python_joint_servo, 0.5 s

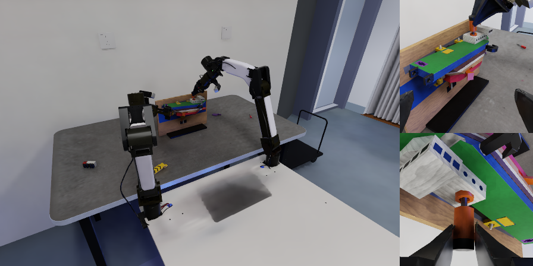R joints 13 109 115 -55 -20 150, 478 -136 242, 48 44 -76, -74 67 -8, 17. L joints -15 70 47 8 39 12, 342 102 251, 56 -80 -23, -82 -57 0, 88. Camera -577 430 666, 75 -43 -49, -50 -87 0
right.servo_j([0.234, 1.909, 1.999, -0.960, -0.344, 2.623])
right.gripper.move(0.017)
left.servo_j([-0.258, 1.224, 0.823, 0.144, 0.687, 0.203])
left.gripper.move(0.088)

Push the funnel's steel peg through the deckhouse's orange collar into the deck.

right.servo_j([0.233, 1.907, 1.972, -0.946, -0.334, 2.625])
right.gripper.move(0.012)
